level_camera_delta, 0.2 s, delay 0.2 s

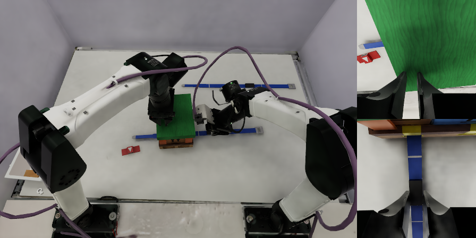R 129 670 289, -53 84 -4, -6 0 100, 19. L -54 566 281, 3 99 16, 100 -2 -6, 14. Camera 706, -1 89 45, 100 1 0

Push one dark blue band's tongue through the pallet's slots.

R474502498497500511495 L492529498495498510500
